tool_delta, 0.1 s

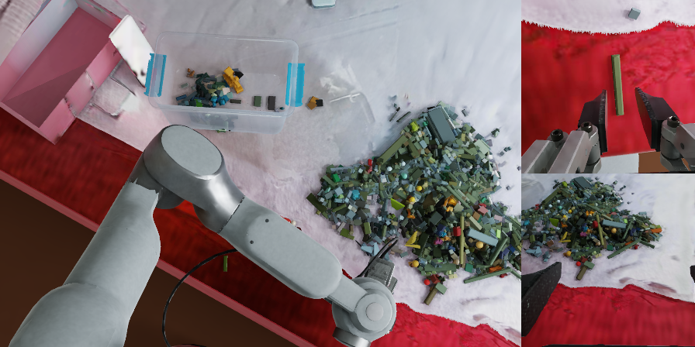R 402 1046 -14, 21 57 79, 97 -1 -25, 100. L 217 1241 77, 19 98 -1, 89 -18 -41, 23. Camera 1274, 0 96 29, 100 0 0

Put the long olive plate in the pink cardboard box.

L498502507500499498501
